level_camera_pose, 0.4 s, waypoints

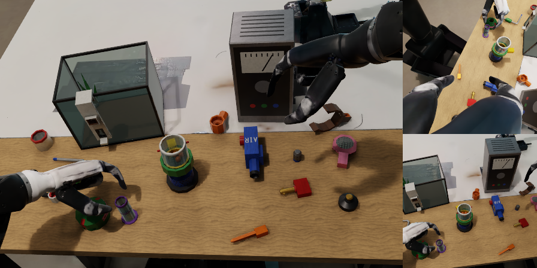R 50 452 416, -66 72 -24, -31 2 95, 53, tips -18 67 182, -20 141 190, -26 87 129, -44 91 126, -64 96 121. L -256 644 404, 64 71 -30, 42 0 91, 42, tips 10 92 158, 9 161 163, 19 114 109, 37 109 105, 54 114 103. Camera 710, -11 76 64, 99 14 0
R513613354434572476469502595053t500500500i500500500m500500500r500500500l500500500 L436661351564571470542500591042t500500500i500500500m500500500r500500500l500500500

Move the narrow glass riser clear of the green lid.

R512613354434572476469502595056t500501500i500498500 L437664350564571471541500591041t500501500
